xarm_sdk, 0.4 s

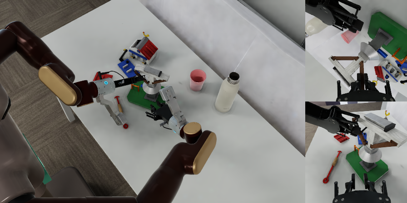R 531 -42 100, 5 87 -48, 100 -7 -2, 22. L 531 62 164, 89 -2 -45, -35 61 -71, 10. Camera 154 -519 1218, 30 39 -87, 80 -60 0
right.set_servo_cartesian([531.1, -42.1, 100.0, -177.9, -61.0, 84.4])
right.set_gripper_position(280)
left.set_servo_cartesian([530.7, 62.1, 163.8, -122.2, 32.6, -109.9])
left.set_gripper_position(123)

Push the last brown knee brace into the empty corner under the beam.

right.set_servo_cartesian([531.3, -42.1, 100.0, -177.8, -61.0, 84.2])
right.set_gripper_position(297)
left.set_servo_cartesian([533.2, 64.4, 161.2, -123.6, 32.1, -110.0])
left.set_gripper_position(0)
